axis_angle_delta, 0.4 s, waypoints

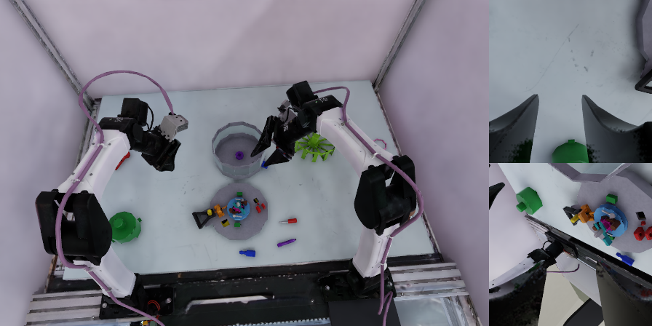R 343 -63 185, 5 68 -73, -27 -69 -67, 46. L 378 219 133, 26 -40 -88, -77 -64 7, 41. Camera -91 5 923, 49 -2 -87, -7 -100 -1

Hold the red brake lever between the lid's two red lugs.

right position: 1.7 6.5 1.2; rotation: 0.95 0.18 0.24 12.3; gripper: 4.7
left position: 1.9 5.9 -0.8; rotation: 0.54 0.45 0.71 5.8; gripper: 4.2
